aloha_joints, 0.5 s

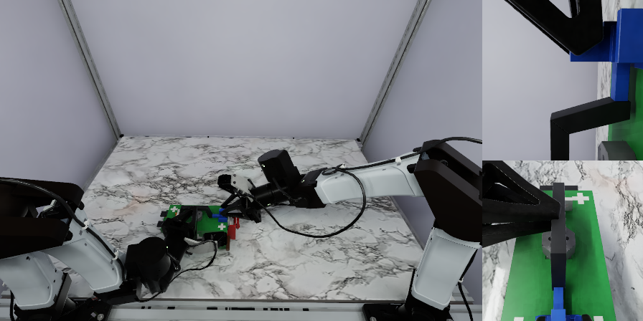R joints 53 104 61 7 -33 -20, 222 37 133, 0 87 -49, 100 0 0, 21. L joints -79 102 19 80 -64 87, 209 121 141, 97 -26 -1, -1 0 -100, 9. Camera -175 -1 643, 76 0 -65, 1 -100 1
[-1.377, 1.779, 0.337, 1.393, -1.116, 1.527, 0.10, 0.924, 1.818, 1.069, 0.128, -0.570, -0.347, 0.22]

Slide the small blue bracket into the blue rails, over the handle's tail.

[-1.377, 1.779, 0.337, 1.393, -1.116, 1.527, 0.00, 0.898, 1.763, 1.041, 0.074, -0.603, -0.375, 0.22]
